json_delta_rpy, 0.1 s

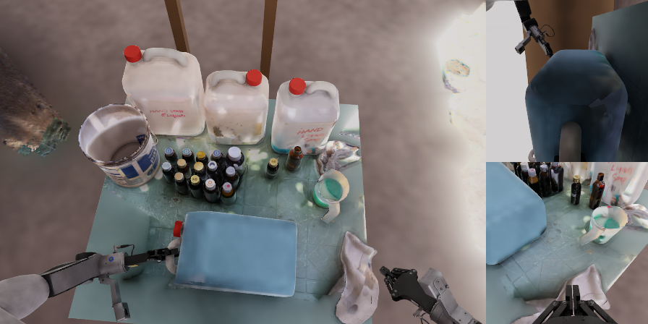R 274 -388 196, 58 59 -55, 72 -70 1, 0. L 285 176 123, 25 -97 3, 1 -3 -100, 24. Camera 146 -30 1109, 41 3 -91, 8 -100 0

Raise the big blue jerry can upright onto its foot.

{"right": {"position": {"x": 0.3, "y": 5.0, "z": -2.9}, "rotation": {"roll": 0.0, "pitch": 0.0, "yaw": 0.5}}, "left": {"grip": 0.00}}
